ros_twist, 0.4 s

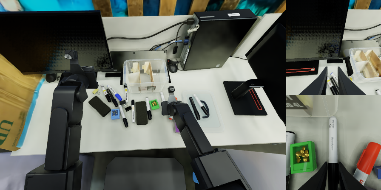R 524 -101 16, 52 20 -83, 17 -98 -13, 21. L 559 234 272, 93 -1 -36, 0 -100 1, 18. Base. Camera 220 22 653, 50 0 -86, 1 -100 0

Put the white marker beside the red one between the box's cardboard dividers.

right_twist: {linear: {x: -0.006, y: -0.002, z: 0.016}, angular: {x: 0.00, y: 0.02, z: -0.01}}
right_gripper: {position: 0.017}
left_twist: {linear: {x: 0.000, y: 0.001, z: -0.001}, angular: {x: 0.00, y: 0.00, z: 0.01}}
left_gripper: {position: 0.018}
cmd_vel: {linear: {x: 0.000, y: 0.000}, angular: {z: 0.000}}
